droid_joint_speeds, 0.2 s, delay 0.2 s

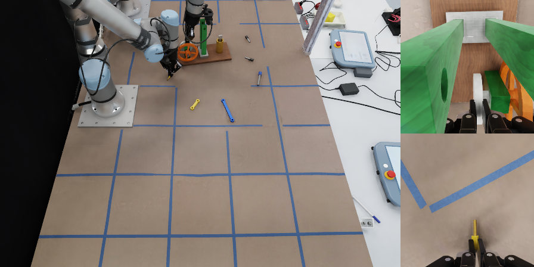R joints 106 -88 141 -137 -96 -225, 282 -180 15, -7 -12 -99, -86 50 0, 8. L joints -121 -108 -102 -70 83 -39, 369 -41 109, -21 -3 -98, 15 -99 0, 11. Camera 426 -1138 1018, 0 51 -86, 100 -1 0

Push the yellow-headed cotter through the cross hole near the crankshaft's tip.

[-0.12, -0.23, -0.05, 0.22, 0.16, -0.24, 1.00, 0.00, 0.00, 0.00, 0.00, 0.00, 0.00, 1.00]
